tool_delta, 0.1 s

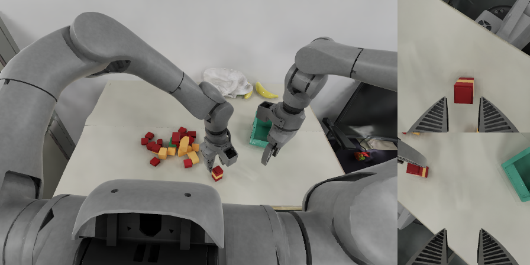R 277 659 487, 0 100 0, 74 0 67, 51. L 92 750 509, 9 99 10, -84 13 -53, 51. Camera 821, 2 74 67, 100 -3 0

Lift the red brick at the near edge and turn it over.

R500500500500500500501 L500498487500500499501
